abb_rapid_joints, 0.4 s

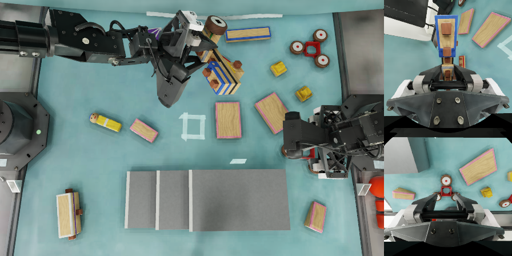R joints 15 -23 59 0 53 16, -47 -288 62, -1 0 -100, 100 -3 -1, 53. L joints 17 7 28 7 -5 65, 150 -32 154, 24 -82 -51, -44 38 -82, 31. Camera -131 8 668, 21 -1 -98, 0 -100 1
T_ROB_R: MoveAbsJ [14.8,-22.5,58.7,0.2,53.4,15.9], vmax, fine, tool0;
T_ROB_R: g_MoveTo 52.6;
T_ROB_L: MoveAbsJ [17.0,7.0,28.4,7.3,-5.0,64.6], vmax, fine, tool0;
T_ROB_L: g_MoveTo 31.0;

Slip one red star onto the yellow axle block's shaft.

T_ROB_R: MoveAbsJ [14.9,-22.1,59.1,0.2,53.4,16.1], vmax, fine, tool0;
T_ROB_R: g_MoveTo 53.8;
T_ROB_L: MoveAbsJ [17.6,11.9,38.8,10.0,-34.5,73.5], vmax, fine, tool0;
T_ROB_L: g_MoveTo 0.1;
